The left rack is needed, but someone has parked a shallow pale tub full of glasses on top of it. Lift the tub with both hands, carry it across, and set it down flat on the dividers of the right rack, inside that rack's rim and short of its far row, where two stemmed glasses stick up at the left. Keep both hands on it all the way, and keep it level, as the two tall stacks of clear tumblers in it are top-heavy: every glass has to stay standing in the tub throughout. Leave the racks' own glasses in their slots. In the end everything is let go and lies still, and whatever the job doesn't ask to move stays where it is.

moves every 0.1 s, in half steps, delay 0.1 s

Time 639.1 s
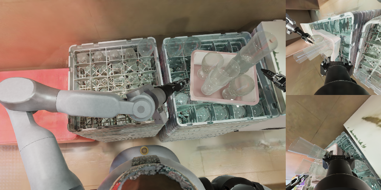C571 R640678341461546580569572493051e641618200 L548677330564554555432573508051e411626293

R524484489500502500519 L480484491500502502519
R512498493498502500511 L490496494500502502511e490510492
R508502496e500488500 L494500498e496514496
R506504496e500488502 L498504498
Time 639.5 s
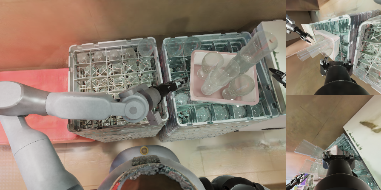C571 R643674339461545580569572493074e640618197 L544673329564554554432572509074e406624290

R504506496
R502504498 L496504500
R502504498 L496504500
R502504498
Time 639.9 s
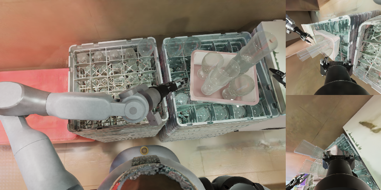C571 R644674339461545580569572492074e640617198 L544673328564554554431572509074e406625290

hold
hold
hold
hold
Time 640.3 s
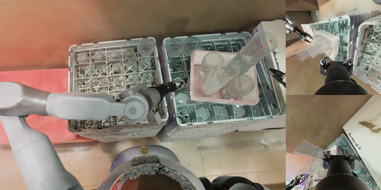C571 R644675339462545580569572492074e640617198 L544674329564554554431572509074e406625290

hold
hold
hold
hold
